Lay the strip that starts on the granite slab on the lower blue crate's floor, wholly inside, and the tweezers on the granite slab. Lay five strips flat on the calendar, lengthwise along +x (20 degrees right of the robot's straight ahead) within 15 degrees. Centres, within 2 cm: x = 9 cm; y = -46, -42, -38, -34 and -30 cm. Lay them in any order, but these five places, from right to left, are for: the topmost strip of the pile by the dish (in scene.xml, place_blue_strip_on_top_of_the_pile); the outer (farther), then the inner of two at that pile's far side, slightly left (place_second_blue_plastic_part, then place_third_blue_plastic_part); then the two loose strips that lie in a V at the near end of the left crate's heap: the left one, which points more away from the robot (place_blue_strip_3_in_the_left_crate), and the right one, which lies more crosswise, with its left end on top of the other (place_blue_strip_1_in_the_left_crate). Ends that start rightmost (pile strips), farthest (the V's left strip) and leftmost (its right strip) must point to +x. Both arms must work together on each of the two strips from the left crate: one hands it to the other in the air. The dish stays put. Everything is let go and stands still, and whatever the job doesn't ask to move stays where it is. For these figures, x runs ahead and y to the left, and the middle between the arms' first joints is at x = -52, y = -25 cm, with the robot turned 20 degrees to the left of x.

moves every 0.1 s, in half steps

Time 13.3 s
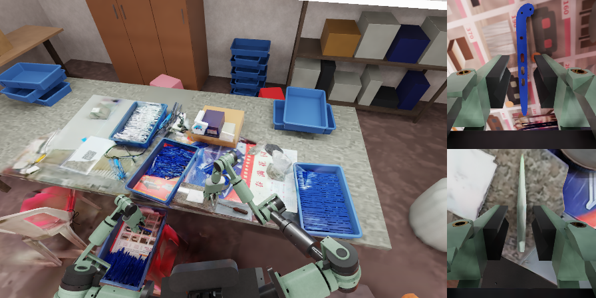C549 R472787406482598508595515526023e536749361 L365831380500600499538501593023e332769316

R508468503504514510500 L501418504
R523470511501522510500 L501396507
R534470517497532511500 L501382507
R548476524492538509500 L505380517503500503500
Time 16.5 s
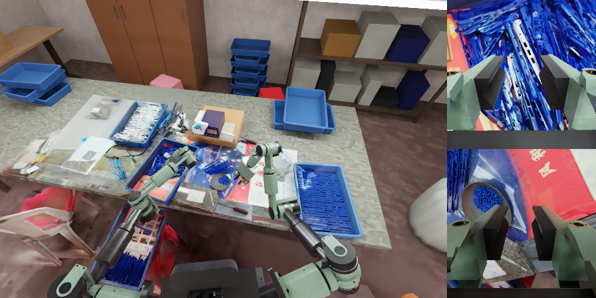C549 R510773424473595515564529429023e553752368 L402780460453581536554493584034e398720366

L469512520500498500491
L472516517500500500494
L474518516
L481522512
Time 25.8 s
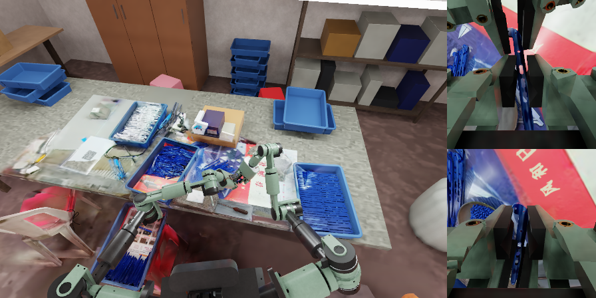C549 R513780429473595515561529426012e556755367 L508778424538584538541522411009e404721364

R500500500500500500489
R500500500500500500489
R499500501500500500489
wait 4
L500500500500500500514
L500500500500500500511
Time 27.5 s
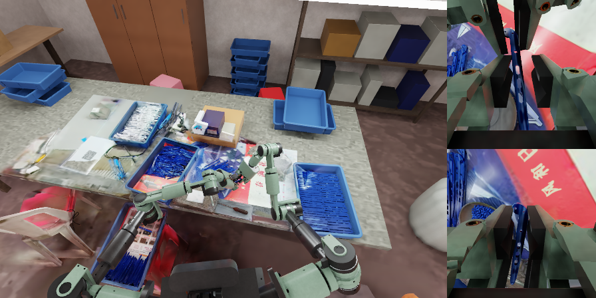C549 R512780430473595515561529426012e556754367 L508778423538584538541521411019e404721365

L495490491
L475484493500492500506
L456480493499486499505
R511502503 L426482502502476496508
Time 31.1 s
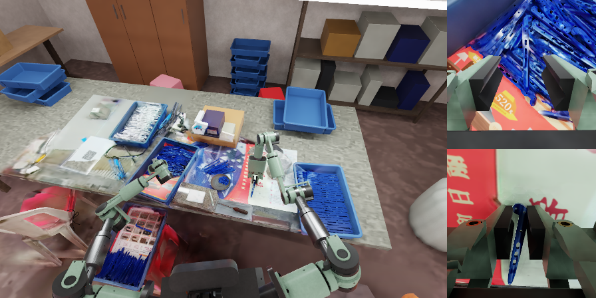C549 R536794435498599489599500487012e567740380 L389779451470581550587501550039e359734360

R497514500500488500490 L487514525500498500484
R499510501 L487514525500500500491
R500506500500500500514 L489518523500500500493
R500502500500500500511 L489520523
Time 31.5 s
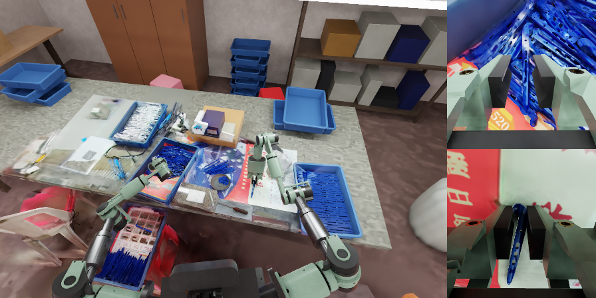C549 R536796436499599489600500493016e566740380 L386783457470581550586501550021e360734360

R500500500500500500510 L491522516
L494524511
R500488500e487498498 L497520508
R500478500e486494499 L498514504
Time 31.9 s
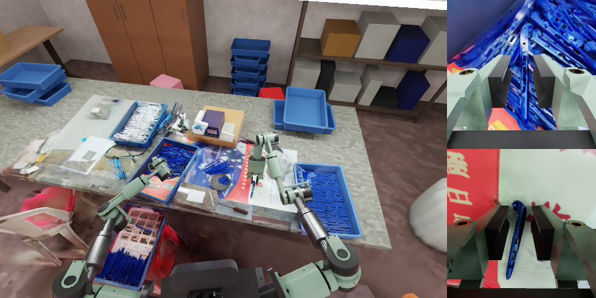C549 R536795436499599489600500493021e565739380 L385787460470581550586501550021e360735360

R499464499 L499506501
R500450500
R500458503
R497470500
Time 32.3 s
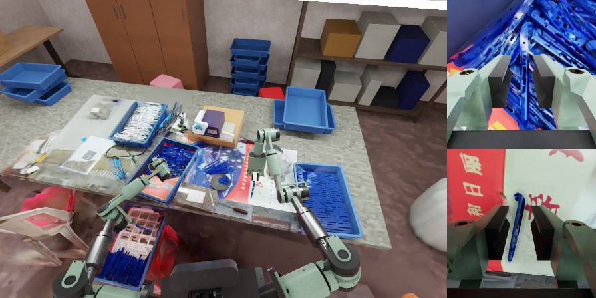C549 R536786436499599490600500493021e561736380 L385787460470581550586501550021e360735360

R499484499
R497496500
hold
Re508500503
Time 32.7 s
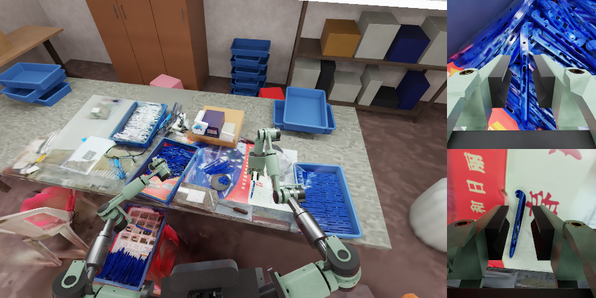C549 R536785435499599490600501493021e557736379 L385787460470581550586501550021e360735360

Re511500503
Re511500503
R500500500500500500500 L501502501
L503504500
hold
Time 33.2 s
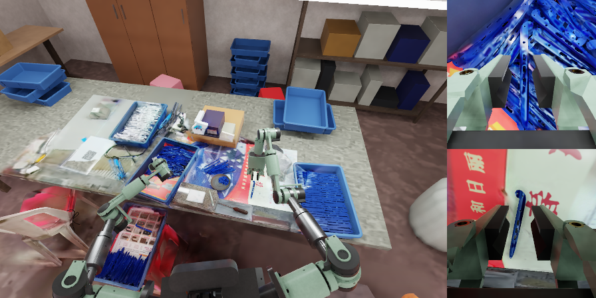C549 R536785435499599490600501493021e557736379 L385788460470581550586501550021e361735360

L501504501
L504504502
L504504502
hold
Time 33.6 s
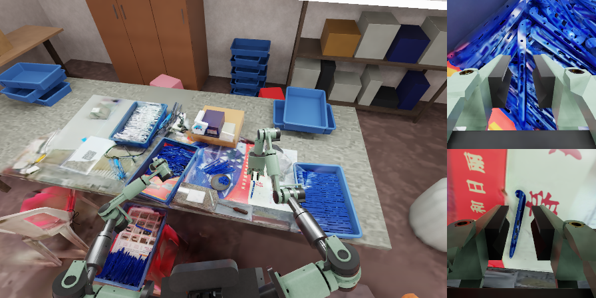C549 R536785435499599490600501493021e557736379 L385789460470581550587501550021e361735360

L500504500
L500504500
L500506500
L500506500
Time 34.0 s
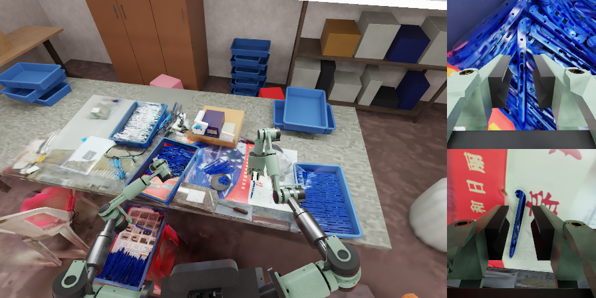C549 R536785435499599490600501493021e557736379 L385789460470581550587501550021e361736360

L500504500
L500504500
L500506500
L500504500
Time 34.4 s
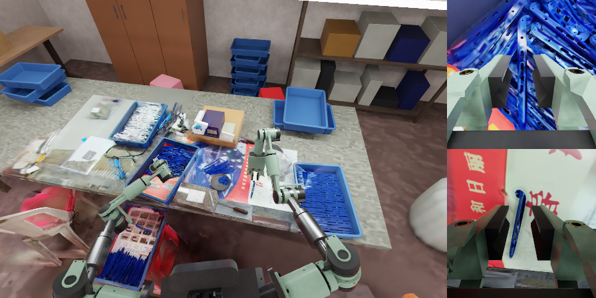C549 R536785435499599490600501493021e557736379 L385790460470581550587501550021e361736360

L501504501
L501506501
L500504500
L500504500
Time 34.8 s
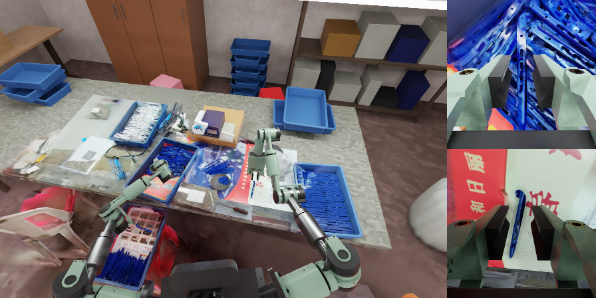C549 R536785435499599490600501493021e557736379 L385791460470581550587501550021e361736360

L500506500
L500504500
L500504500
L500500500
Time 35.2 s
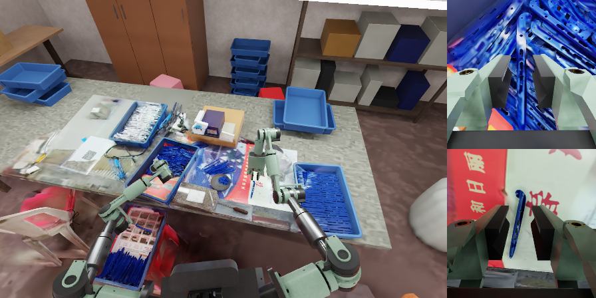C549 R536785435499599490600501493021e557736379 L385791460470581551587501550021e361737360

hold
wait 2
L500502500500500500479
L500502500500500500479
L500500500500500500490
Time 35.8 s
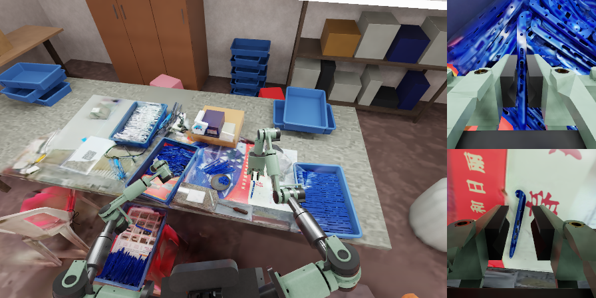C549 R536785435499599490600501493021e557736379 L385792460470581551587501550008e361737360

L500500500500500500492
L500500500500500500492
L500500500500500500492
L500494500
L500488500
L500480500
L500474500
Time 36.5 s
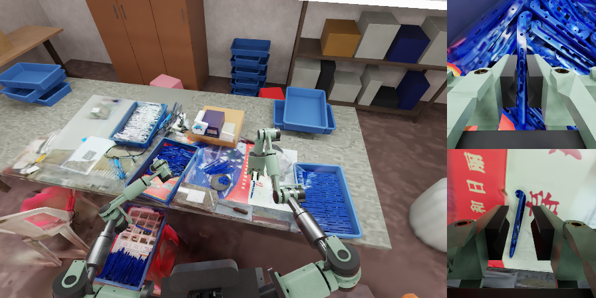C549 R536785435499599490600501493021e557736379 L385790460470581550587501550008e361736360

L501476501
L500480500
L500490500
hold
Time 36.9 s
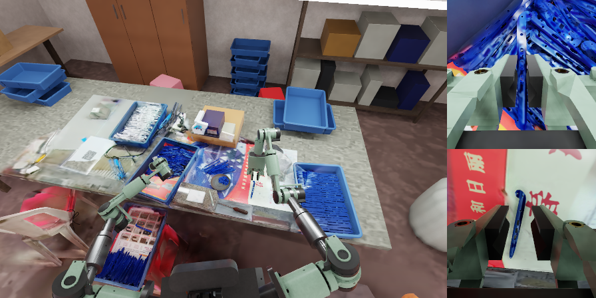C549 R536785435499599490600501493021e557736379 L385787460470581550587501550008e361734361

hold
hold
R496498498500502500500 L507488496501504501492
R493498498501506501500 L515476492500508503492
R488496495501510504500 L531458486501518504492
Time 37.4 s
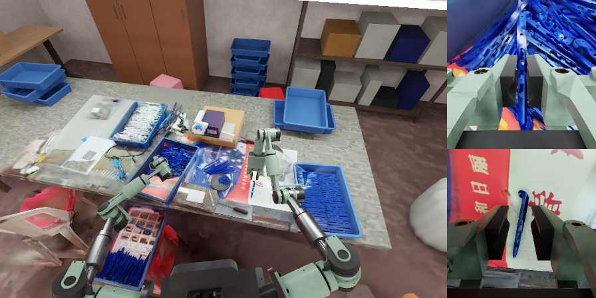C549 R535785435498600491600501491021e557736379 L387784459470581551588502547008e361734361

R482492492503514506500 L545440478501526504492
R478490490504518507500 L565444474501534507492
R475490487504522507500 L584452471501540510492
R474492489504522507500 L598474469502544511492
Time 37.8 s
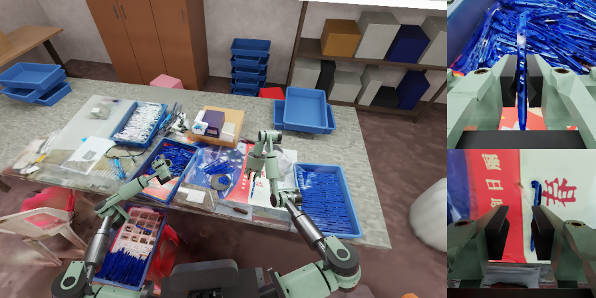C549 R530782433491599495596507474021e554740376 L403771453482578559598508519008e359731362

R474492489504520507500 L609488469504546510492
R472490487504520507500 L614498468502544509492
R472490487502522509500 L616500468501544510492
R474490489502522509505 L617500465501544510492
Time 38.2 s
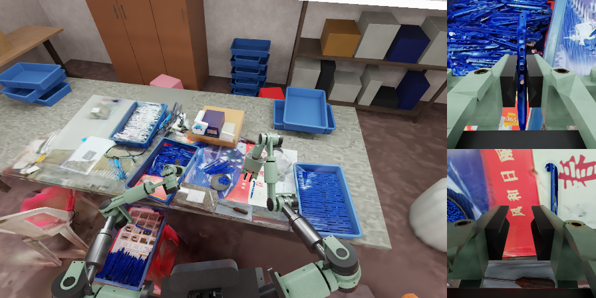C549 R524780431484599499590514459022e550743372 L428771446497577563598516485008e364731362

R474490489504520507505 L612500464502544509492e535508503
R472490487504520507500 L607502458502538509492e540512502
R474490489505522509500e494520484 L606504453501532507492
R474490489505522509500e498520486 L602506446501530507492
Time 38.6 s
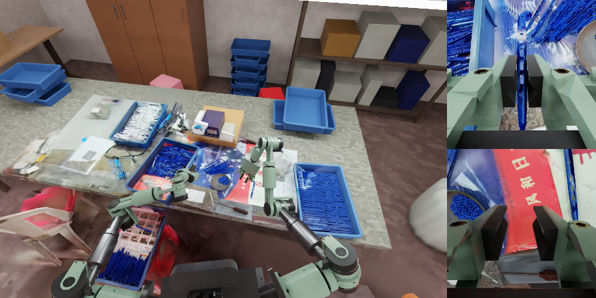C549 R518777429478597506580521444025e547747368 L451772436510577563588523459008e373732363

R475490487504520507500 L598506442501528504492
R474490489504520507500 L595506441501526504492
R472490487504520507500 L595506441501526507492
R477492489503518506500 L597506440501526507492
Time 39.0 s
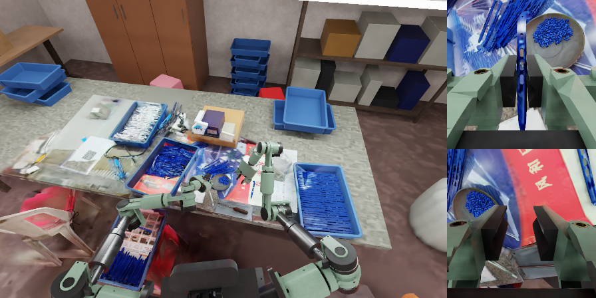C549 R513775426475596512570527433025e543750364 L472773424519577561577527442008e383732363

R479492492503516506500e502514490 L595508441501526504492
R486494494503512506500e513514499 L593508451501524504492
R493498495503506503500 L587508462501520504492
L579508486500514503492
